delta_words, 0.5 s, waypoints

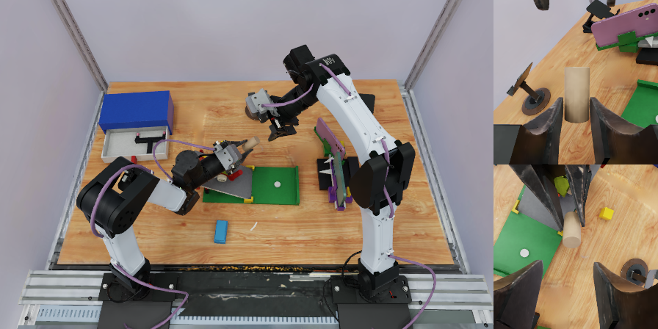R 37 718 548, -70 70 -10, -38 -25 89, 50. L -15 794 549, 84 -9 54, 53 41 -74, 23. Camera 958, -2 85 52, 100 2 0

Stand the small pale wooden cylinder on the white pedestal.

R left 4 away 2 tipaway 1 tipright 1 close 1 L left 1 up 4 away 1 tipaway 0 close 23
